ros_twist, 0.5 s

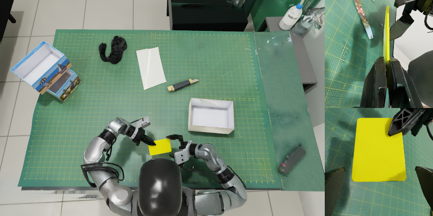R 223 -31 99, 23 83 -51, 79 15 60, 81. L 234 42 100, -38 -84 -39, -60 -11 80, 3. Camera 37 12 1027, 37 -1 -93, 0 -100 1

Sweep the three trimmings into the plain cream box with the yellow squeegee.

right_twist: {linear: {x: 0.020, y: -0.056, z: 0.025}, angular: {x: 0.67, y: 0.31, z: -0.39}}
right_gripper: {position: 0.082}
left_twist: {linear: {x: -0.036, y: -0.049, z: -0.019}, angular: {x: -0.01, y: -0.35, z: 0.29}}
left_gripper: {position: 0.000}
